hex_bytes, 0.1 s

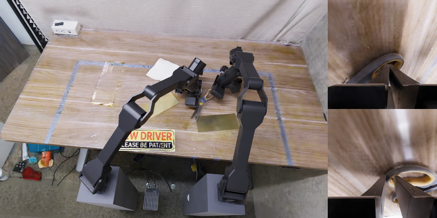R 263 821 565, -36 93 7, -43 -10 -90, 9. L 192 823 561, 47 83 32, 14 -42 90, 0. Camera 838, 2 88 48, 100 -2 0

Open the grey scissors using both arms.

800800800800800800F5D8567E37D2800800800FFF
